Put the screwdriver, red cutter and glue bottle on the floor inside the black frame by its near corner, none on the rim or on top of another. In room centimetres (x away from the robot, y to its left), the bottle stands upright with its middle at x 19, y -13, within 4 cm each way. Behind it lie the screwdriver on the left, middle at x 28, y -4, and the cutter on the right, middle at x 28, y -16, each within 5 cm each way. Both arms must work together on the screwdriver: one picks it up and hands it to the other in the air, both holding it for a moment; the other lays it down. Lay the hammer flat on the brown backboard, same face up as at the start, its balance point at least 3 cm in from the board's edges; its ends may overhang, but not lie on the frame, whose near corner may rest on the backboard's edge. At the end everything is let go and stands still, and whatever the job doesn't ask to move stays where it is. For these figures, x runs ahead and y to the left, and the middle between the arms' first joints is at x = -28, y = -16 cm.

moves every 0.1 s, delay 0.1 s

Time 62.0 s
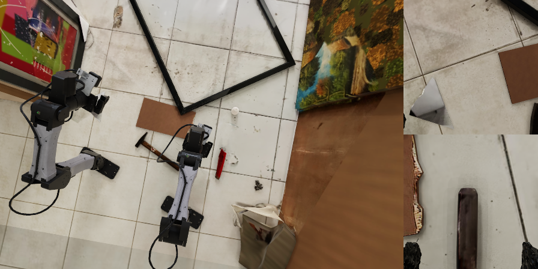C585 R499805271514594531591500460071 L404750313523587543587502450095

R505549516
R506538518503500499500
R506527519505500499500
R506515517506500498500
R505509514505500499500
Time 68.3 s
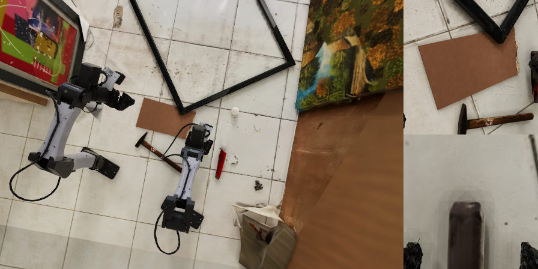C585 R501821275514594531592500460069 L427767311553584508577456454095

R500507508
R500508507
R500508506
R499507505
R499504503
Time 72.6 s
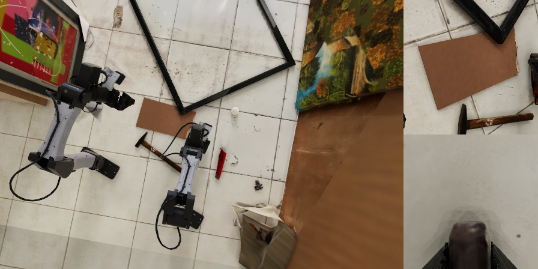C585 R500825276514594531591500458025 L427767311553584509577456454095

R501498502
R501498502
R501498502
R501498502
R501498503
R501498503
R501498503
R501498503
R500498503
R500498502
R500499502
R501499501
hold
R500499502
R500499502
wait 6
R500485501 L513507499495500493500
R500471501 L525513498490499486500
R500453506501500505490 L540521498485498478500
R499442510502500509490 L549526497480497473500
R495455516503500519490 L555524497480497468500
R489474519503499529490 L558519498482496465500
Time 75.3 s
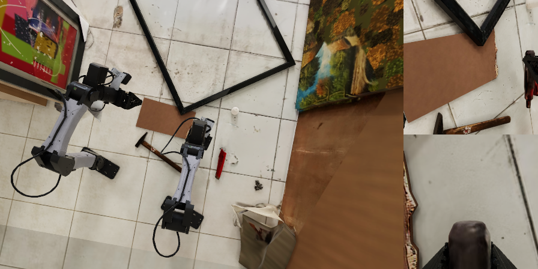C585 R503806283513592538590505457025 L437776310569572496567434465095

R483492521503498536490 L558515499484494463477
R479504526504497539490 L559511501485494462477
R476507530506497541490 L558507503487493461478
R475503533509499542490 L557503506489492460489
R477496537512501542490 L556500506491491459493
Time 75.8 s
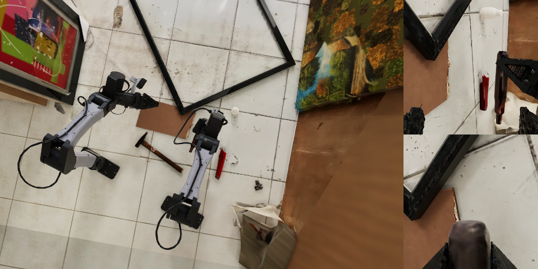C585 R502801293480587546581541458025 L456788309590542492541410488063

R478491540515502541490 L557501503491491457500
R481488545518503540490 L545496500493493463500
R483486547521503539490 L533491496496495469500
R486483548523504538490 L522484494498496475500
R487483547524504537490 L512479495501496480500
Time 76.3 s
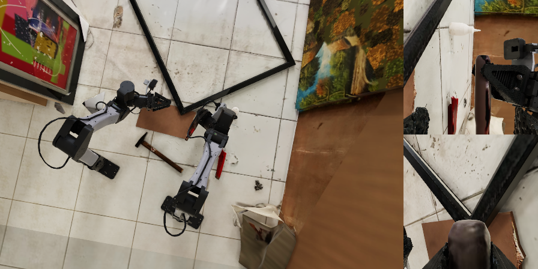C585 R499797307454563563554576463025 L469795310598517495517402501062

R487486542524504537490 L504476498503496486500
R488489540524504536490 L500479501504496491500
R489487538526504534490 L499488500503497494500
R490482538528505532490 L498494499501497496500
R488481527524502524490 L498496498501498497500
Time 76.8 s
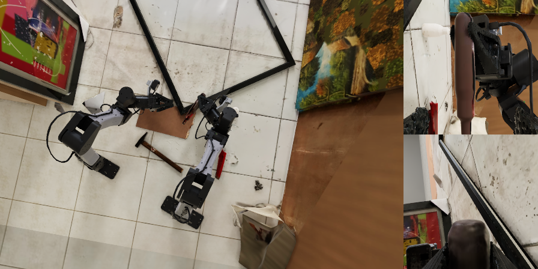C585 R500794323450525583516597481025 L470789310600506496506400498062

R485484516519498518490 L499499498
R485488505514496511490
R487492498509495506490
R489499495506495503490
R488507494503495502490
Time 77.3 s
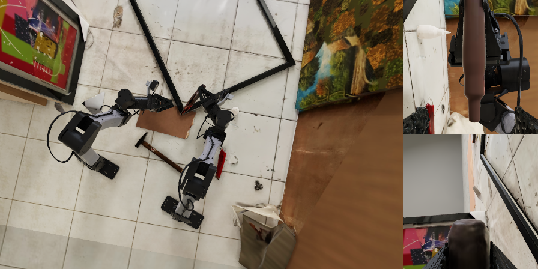C585 R499788328450508586505600494025 L470788309600504498504400497062

R488510493501495502490
R489511494501495501490 L500502500
R492508497501496501490 L500502500
R496502499502498500490
R499498499
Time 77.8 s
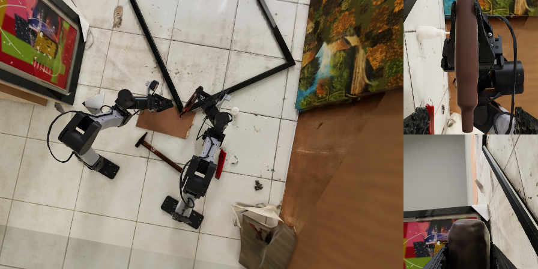C585 R496791326446506584503600495025 L470788309600504498504400497062

R500497500
hold
hold
hold
hold
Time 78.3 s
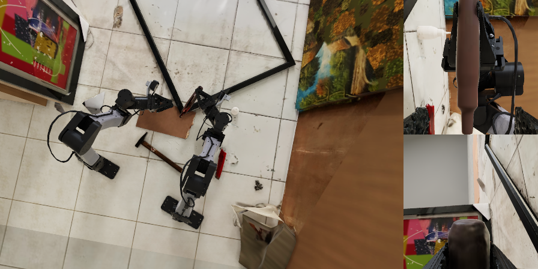C585 R496791326446505584503600496025 L470788309600504498504400498062

L512502500
L525503500
L537503501
L543498505
L537495508501497499500
L529496510501496499500
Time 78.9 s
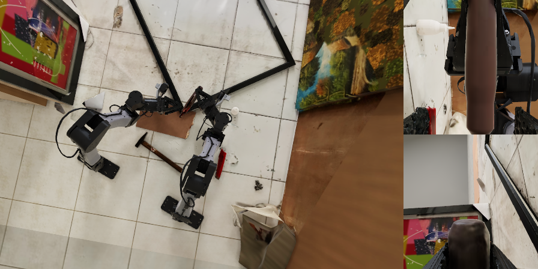C585 R496791326446505584503600496025 L482792307600506494506400498062

L520496510500496500500
L515496509500497500500
L510495508
L507494507
L505495506
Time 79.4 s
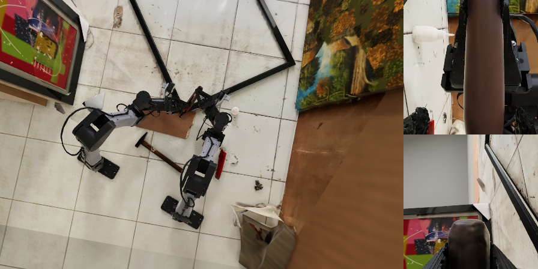C585 R496791326446505584503600496025 L487792308600507496507400498062

L504494506
L504494505
L504493505
L503494504500499498460
L502497502500499499460
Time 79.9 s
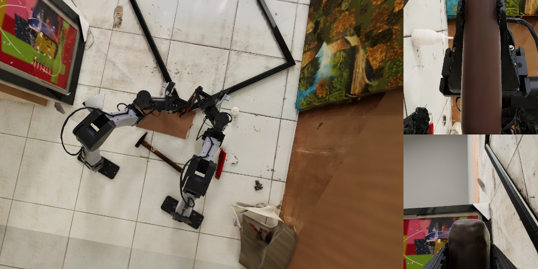C585 R496791326446505584503600496025 L488791309600506497506400497043

L501499501499499499460
L500501500499499500473
L500501500499499500474
L500501500499499500474
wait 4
R500498500
R500498500
R500498500
R500498500
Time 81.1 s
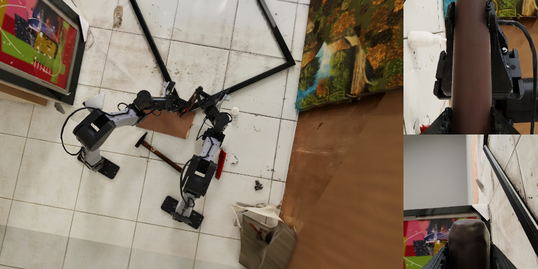C585 R497791326446506584503600495025 L488791309600505498505400497027

R500498500
R500498500
R500498500
R499498500
R499498500
R500498500
R500498500
R500498500
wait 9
R500498500500499500525
R500498500500499500525
R500499500500499499522
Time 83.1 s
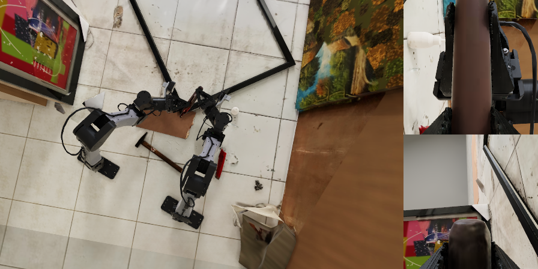C585 R497791326446506584502600494048 L488792309600506499506400500027

L501497500
L501496500503501499490
L501495500503501499490
L501495499503501499490
R509498488 L501495500503501499490
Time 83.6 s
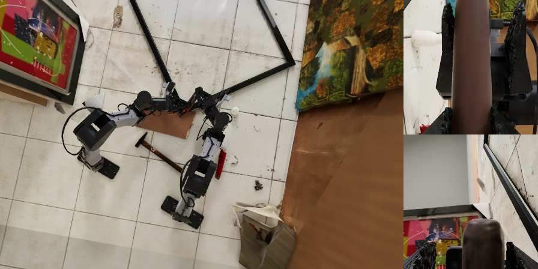C585 R496791326445506584503600495050 L488792309600506499506400501027

R517499475 L501496500503501499490
R525501455497498496500 L501496501503501499490
R532505440493497493500 L501496501
R528509434488493485500 L500500510505500509490
R517519434482489480500 L498504520509499519490
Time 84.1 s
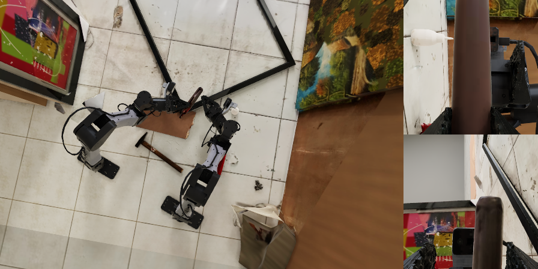C585 R507785312446511583513599495050 L488793309600508498508400499027

R505531433477486477500 L496505529512498526490
R500538431474484475500 L491501533514497530490
R501540421472484472500 L488505533514496533490
R504537411471485467500 L485514529513495536490
R506532404472486463500 L482520527512494537490
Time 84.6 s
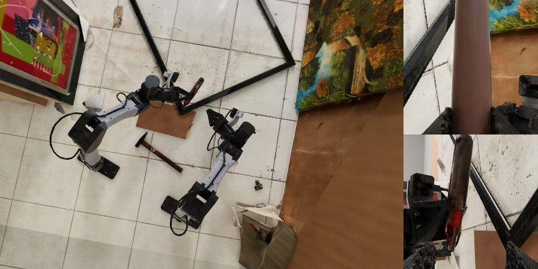C585 R511790297445539574541590483050 L490794322592540505540410483027

R504529402473485461500 L480521526511493537490
R502528406475486463511 L481522527511492537490
R502531414477488466511 L482527528510490538490
R502537416478491469513 L483534525509489539490
R505538417479494469508 L482535523509488539490
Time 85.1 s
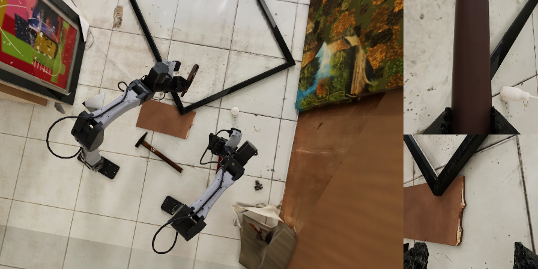C585 R516792269469575559582552477064 L487796336568569525573437475027

R510534419483496468507 L481531524509487538490
R512531422486497467500 L479526527511485537490
R514528428489498469500 L478523529511483536490
R516526435492499470500 L477522529512482536490
R513522457493499480500 L477532525511482534490
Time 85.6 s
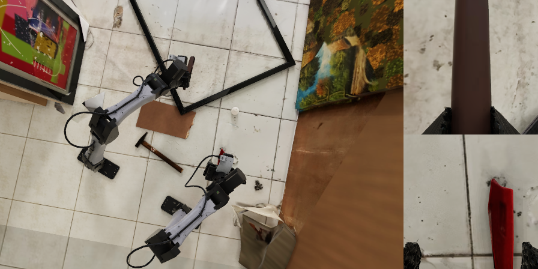C585 R519798242503586551596511475070 L486802347533583544594473482027

R508519476494499489500 L475542521509482532490
R504516490494498497500 L475548511505486524490
R501518492494500501500 L478546505503489516490
R499519491494501502500 L481533500502492510490
R498519491494501503500 L487525500502494506490
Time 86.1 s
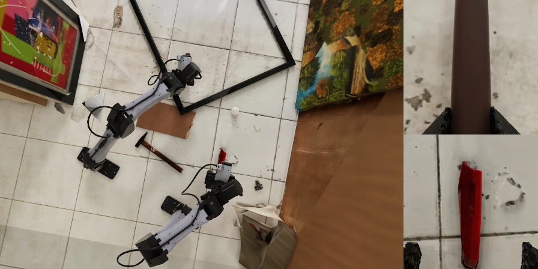C585 R522799237513585551597499477070 L482816352506585553600499490027

R498516492495501503500 L493521501502494503490
R499510495496501503500 L495520501502495502490
R499505497 L494519500501495502490
R499502498 L494518499501495503490
L494515499501495503490
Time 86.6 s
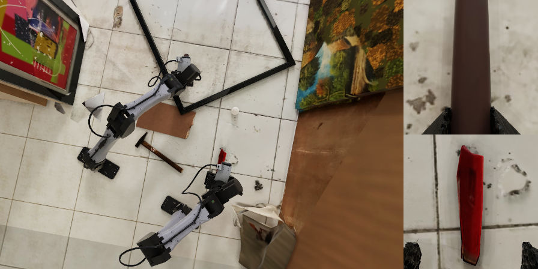C585 R521803236511588547597500477070 L481819353506584554600499491027

L494514499501495503490
L494514499501495502490
L494513498500495502490
L495513498500496502490
L496509498500498502490
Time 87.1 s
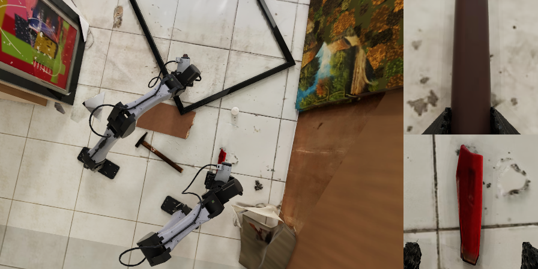C585 R521803236511588547597500477070 L480821353503584554600500494027

L498504498
L498503498
L498503498
L498503498
L498503498
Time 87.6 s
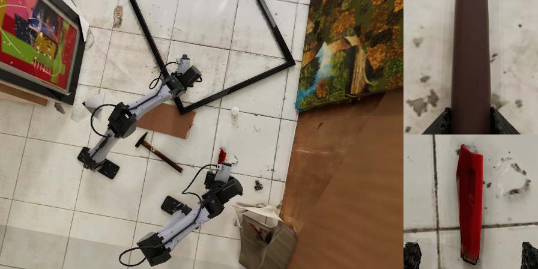C585 R521803236511588546597500477070 L480822353502583556600501495027

L498503498
L498503498
L498503498
L498503498
R501514505 L498503498
R503528509 L498503498
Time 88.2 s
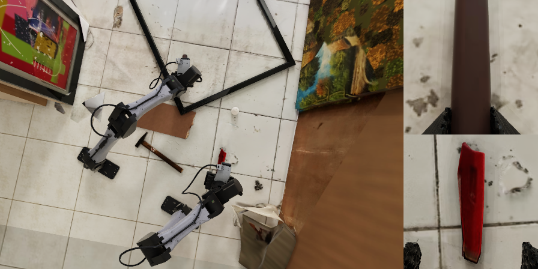C585 R521804235510588546597501477070 L480822353502583556600501495027

R505542514501501499500 L498503497
R509545520502502497500 L498502497
R514534523504503494500 L498503497
R518524523506503493500 L498503497
R519512520506503492500 L498503497
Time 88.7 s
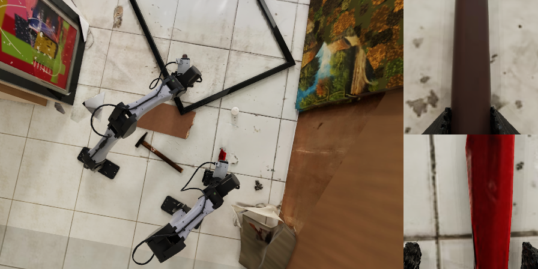C585 R519822237505591542597506476070 L480822353502583556600501495027

R516506517506502492500 L498503497
R512501513505501493500 L498503497
R509499510504501495500 L498502497
R507499508503501496500 L498503497
R506499507502501497500 L498503497
